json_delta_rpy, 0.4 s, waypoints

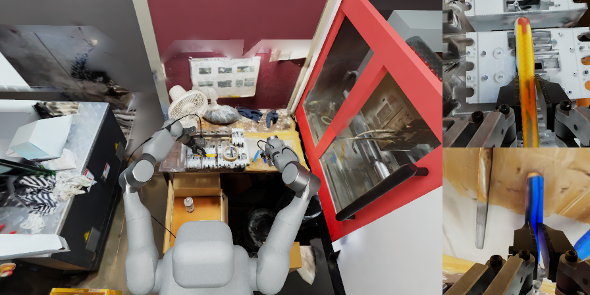R 696 -349 35, 41 0 -91, -23 97 -10, 9. L 660 28 110, 1 -50 -87, -100 0 0, 14. Camera -83 -27 1283, 56 -3 -83, -2 -100 3

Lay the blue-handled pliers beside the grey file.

{"right": {"position": {"x": -1.8, "y": -1.6, "z": -14.9}, "rotation": {"roll": -0.2, "pitch": 0.9, "yaw": 0.0}, "grip": 0.00}, "left": {"position": {"x": -0.3, "y": -0.8, "z": 1.0}, "rotation": {"roll": 0.1, "pitch": -0.1, "yaw": -0.1}, "grip": 0.00}}
